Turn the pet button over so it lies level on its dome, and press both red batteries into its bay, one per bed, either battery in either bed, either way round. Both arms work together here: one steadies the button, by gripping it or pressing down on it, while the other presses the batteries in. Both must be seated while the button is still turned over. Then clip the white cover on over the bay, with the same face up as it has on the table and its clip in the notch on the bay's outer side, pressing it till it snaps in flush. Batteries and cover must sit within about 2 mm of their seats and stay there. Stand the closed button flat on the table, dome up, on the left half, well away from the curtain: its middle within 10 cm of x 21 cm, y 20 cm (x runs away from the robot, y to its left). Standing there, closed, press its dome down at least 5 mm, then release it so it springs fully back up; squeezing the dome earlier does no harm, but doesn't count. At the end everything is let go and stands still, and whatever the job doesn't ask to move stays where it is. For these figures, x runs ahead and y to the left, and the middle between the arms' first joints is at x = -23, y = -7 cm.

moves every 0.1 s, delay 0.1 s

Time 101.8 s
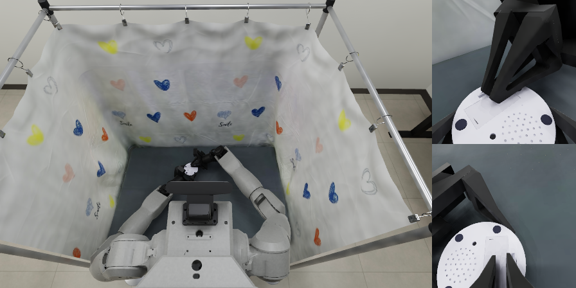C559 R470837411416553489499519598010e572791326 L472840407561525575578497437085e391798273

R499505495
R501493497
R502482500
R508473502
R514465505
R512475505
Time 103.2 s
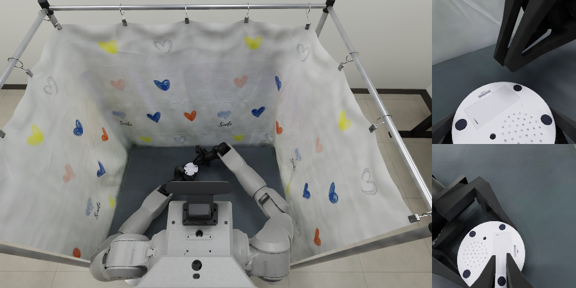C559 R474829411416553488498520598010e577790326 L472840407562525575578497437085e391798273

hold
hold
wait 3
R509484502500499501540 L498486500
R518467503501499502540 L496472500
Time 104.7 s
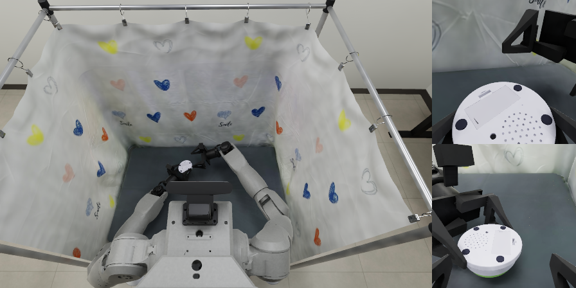C559 R472816410406530483486510598089e575791324 L463826405560508580575460447085e392798263

R488498495502497510500 L488489496496494481490e518507481
R488498495502497510500 L488489496496494480490
R488498495501497511500 L489491495496495480490
R488499496501497511500 L488491496496495481490
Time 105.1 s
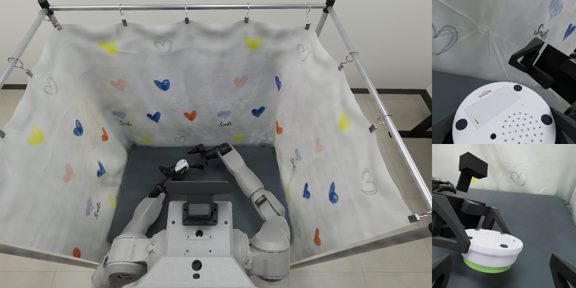C559 R468813408403516479480503598089e570793324 L458821404555496584564438455085e397800257

R488499496502498510500 L486490496496494481490
R488498496502497510500 L487490496496495481490
R488497496502497511500 L488490495496495481490
R488498497502497511500 L487490496495495481490
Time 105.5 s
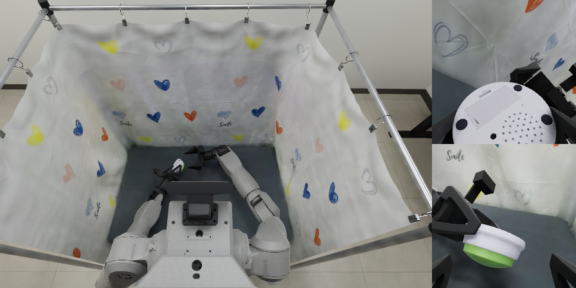C559 R463812407403500475475495597089e563794324 L451818402545488588546418465085e404802251

R488496497502497511500 L487489496496495481490
R487496498502497510500 L487489496496495481490e525505485
R487495498502497510500 L488491496496494481490e527505485
R487495497502497510500 L488490496495494480490
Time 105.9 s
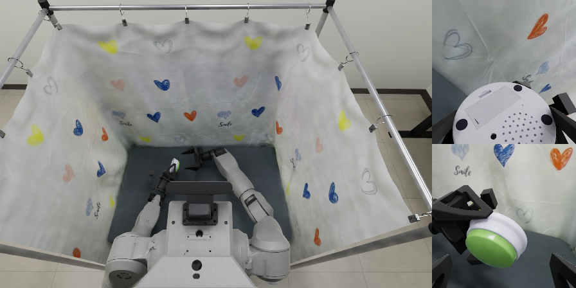C559 R460811405405488470472489595089e556795325 L446814402536483592528408472085e410803246

R487496497502497510500 L489491495495495480490
R486496497502497511500 L486489496496495481490
R486496497502497511500 L484490496496494481490
R486495496502497510500e484493511 L488490496496495481490
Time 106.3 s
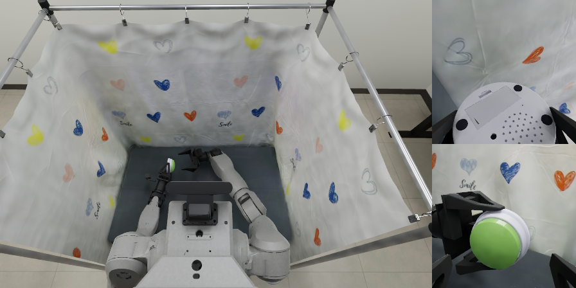C559 R455808403410473465470480593089e547793327 L440811400523481596500402481085e419804241

R487495497502497510500e486491513 L488489496496495481490
R489495498503497510500 L487489496496495481490e529502490
R488494500501499506500 L488490496497495484490e527501492
R483495495 L493492496498496488490
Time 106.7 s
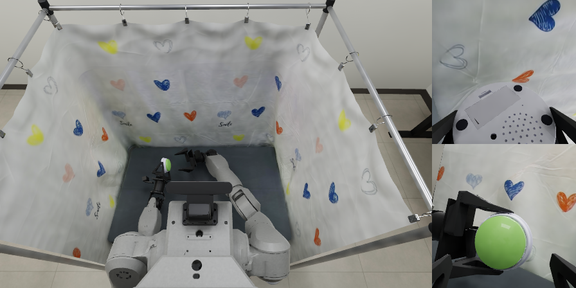C559 R452807402415464462470474592089e542792329 L435807399512482598480403485085e426804238

R483495492e506499502 L497494497499498491490
R487496493e509499503 L495495498499498492490
R493499495500500498500 L494495499499498494490
R501498503 L494494499499498493490
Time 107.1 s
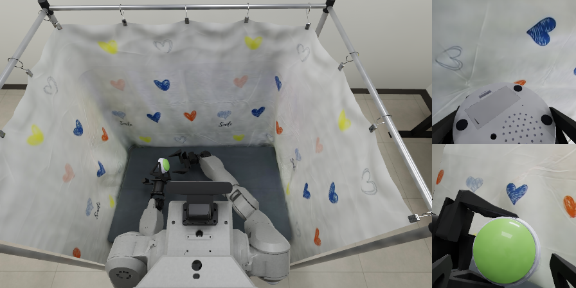C559 R444804399415464461469474592089e541791330 L434806398508484598470405487085e431804236

R502501501 L494494499499498492490
R501502500 L492494498499497491490
R500502500 L493494498498497491490
R500502500e506496506 L495495498499498493490
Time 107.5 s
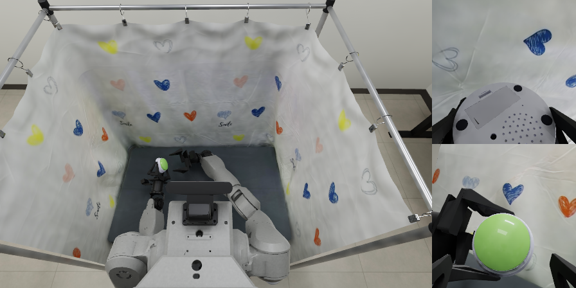C559 R445804399415464462470475592089e543791330 L432805397503486599459410488085e435805235

Re506496506 L497496499500499497490
R502500502 L497498500e507500500
R502499503 L498498500e507500500
L499497500
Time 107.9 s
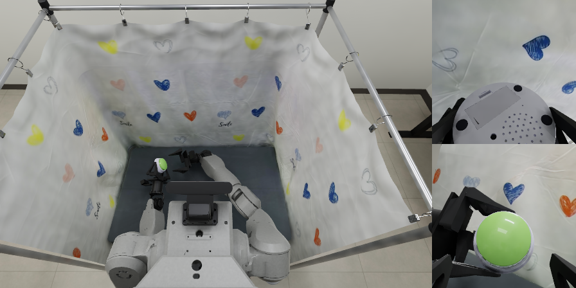C559 R446804400415465462470475592089e544791331 L430805397501486599457410488085e437804235

R499502498 L501498500
L500498500
hold
hold
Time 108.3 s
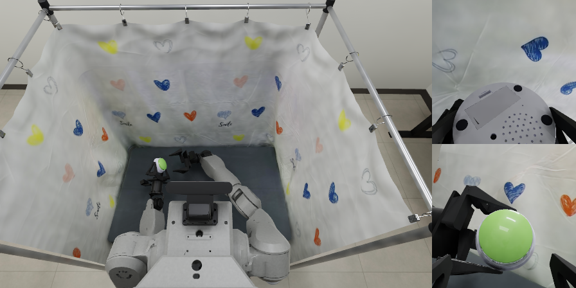C559 R445805399415465462469475592089e544791331 L430804397502486599457411488085e438805235

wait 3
R492493497
R483487493
R477482489
R476481487
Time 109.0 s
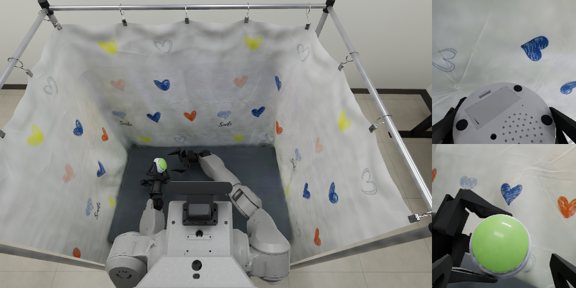C559 R440799398414465463471475592089e544791331 L431804397502486599457411488085e438805235

R482489490
R488498494
R492505498
R494505499e497496505
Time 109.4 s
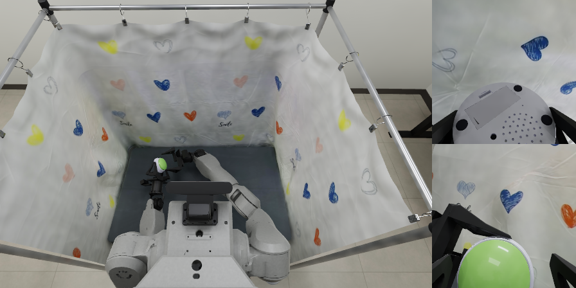C559 R435798396415464462470475592089e543791331 L431804397502486599457411488085e438805235

R497503499e500497504
hold
R501498503
hold
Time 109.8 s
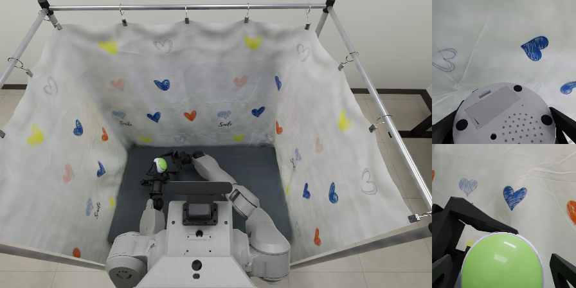C559 R434799395415465461469475592089e542791331 L431804397502486599457411488085e438805235

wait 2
R502500501
R504499501
R503499501
R502499501
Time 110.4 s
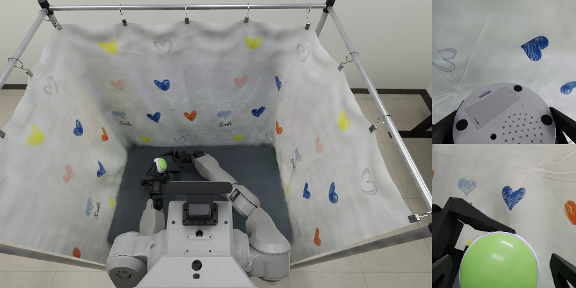C559 R435799396414465462469475592089e543790331 L431804397502486599457411488085e438805235

hold
R499498499
R499498499
hold
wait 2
